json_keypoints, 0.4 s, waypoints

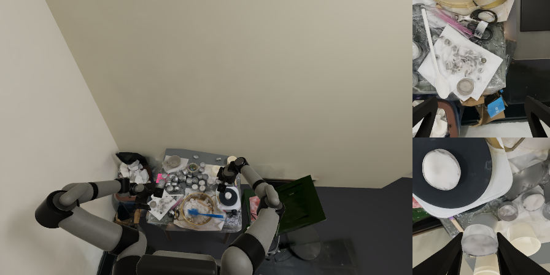R 515 -164 124, 8 -2 -100, 32 95 0, 34. L 350 232 155, -1 -30 -95, -100 5 -1, 89. Camera -68 -53 1177, 65 2 -76, 6 -100 3
{"right": {"points": [505.2, -160.7, 243.1, 506.2, -189.2, 123.5, 523.5, -138.2, 123.6]}, "left": {"points": [351.2, 267.9, 269.6, 295.8, 234.5, 154.8, 404.5, 228.9, 155.6]}}

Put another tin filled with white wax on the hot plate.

{"right": {"points": [492.8, -180.4, 225.3, 496.1, -203.7, 105.5, 508.4, -161.3, 105.8]}, "left": {"points": [351.2, 267.9, 269.7, 295.4, 234.6, 154.9, 405.1, 229.0, 155.7]}}
